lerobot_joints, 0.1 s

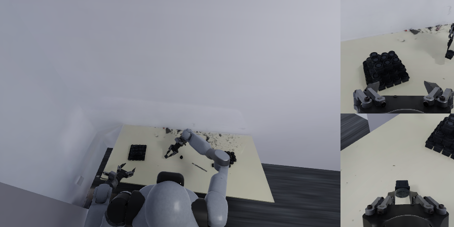R joints 8 71 -62 56 28 13 -76, 463 39 52, -37 55 -75, 79 61 5, 28. L joints 121 -70 -70 -137 -27 29 29, 300 319 163, 78 -24 -57, -30 -96 0, 90. Camera -71 4 1266, 65 4 -76, 9 -99 3
{"right_j1.pos": 8.5, "right_j2.pos": 70.5, "right_j3.pos": -62.1, "right_j4.pos": 56.0, "right_j5.pos": 27.6, "right_j6.pos": 13.4, "right_j7.pos": -76.1, "right_grip.pos": 31, "left_j1.pos": 120.6, "left_j2.pos": -69.8, "left_j3.pos": -70.5, "left_j4.pos": -136.9, "left_j5.pos": -26.8, "left_j6.pos": 29.1, "left_j7.pos": 28.9, "left_grip.pos": 100}

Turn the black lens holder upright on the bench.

{"right_j1.pos": 11.5, "right_j2.pos": 68.6, "right_j3.pos": -65.4, "right_j4.pos": 62.7, "right_j5.pos": 23.2, "right_j6.pos": 15.2, "right_j7.pos": -71.5, "right_grip.pos": 24, "left_j1.pos": 120.6, "left_j2.pos": -69.8, "left_j3.pos": -70.5, "left_j4.pos": -136.9, "left_j5.pos": -26.8, "left_j6.pos": 29.1, "left_j7.pos": 28.9, "left_grip.pos": 100}
